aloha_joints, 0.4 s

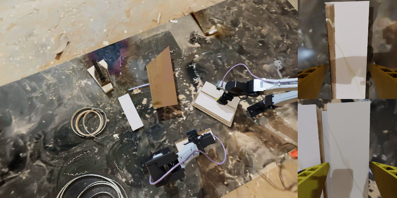R joints 54 83 45 -32 7 19, 189 -170 58, 29 20 -94, 56 -83 0, 89. L joints -91 83 36 -24 1 2, -8 125 24, -2 -32 -95, -100 5 0, 94. Camera 114 395 1023, 25 -11 -96, -42 -91 0
[-1.597, 1.450, 0.624, -0.421, 0.011, 0.028, 0.99, 0.946, 1.455, 0.782, -0.562, 0.117, 0.331, 0.94]

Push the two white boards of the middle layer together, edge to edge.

[-1.368, 1.219, 0.716, -0.748, 0.015, 0.030, 1.00, 0.916, 1.435, 0.917, -0.786, 0.111, 0.533, 0.93]
